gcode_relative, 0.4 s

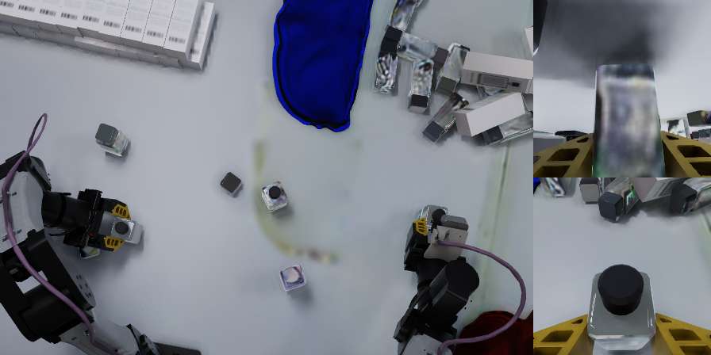R 327 -265 61, 86 -1 -51, -1 -100 0, 34. L 225 293 55, -3 -67 -74, 100 -6 0, 34. Camera 146 10 1259, 18 3 -98, 17 -98 0

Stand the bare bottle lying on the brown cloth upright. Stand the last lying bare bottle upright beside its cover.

T1 G91 G1 X0.0 Y0.0 Z0.0 A0.0 B0.0 C0.0 S0.0
T2 G91 G1 X-0.1 Y0.2 Z0.2 A0.0 B0.1 C0.0 S0.0
